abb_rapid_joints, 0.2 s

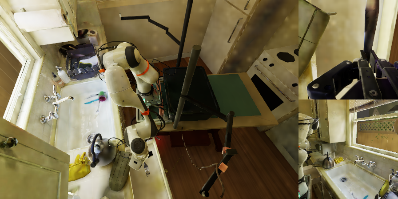R joints 43 29 43 -127 -30 142 3, 18 532 276, -5 -5 -100, -97 -25 6, 12. Camera -10 757 1273, -3 -58 -81, -100 4 0
MoveAbsJ [43.1,28.5,42.8,-126.6,-29.5,141.9,2.5], vmax, fine, tool0;
g_MoveTo 12.1;

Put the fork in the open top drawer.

MoveAbsJ [57.6,41.3,34.5,-110.4,-36.8,140.0,12.3], vmax, fine, tool0;
g_MoveTo 0.0;
